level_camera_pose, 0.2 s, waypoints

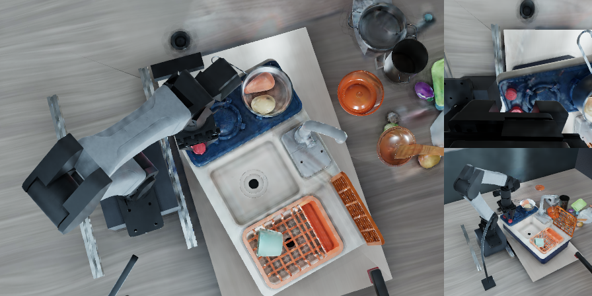R -48 1398 200, -2 100 1, 96 1 27, 21. Camera 1525, 0 99 14, 100 0 0
R488850300498600501596501527021

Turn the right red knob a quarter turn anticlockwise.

R488850300500600499595501531015
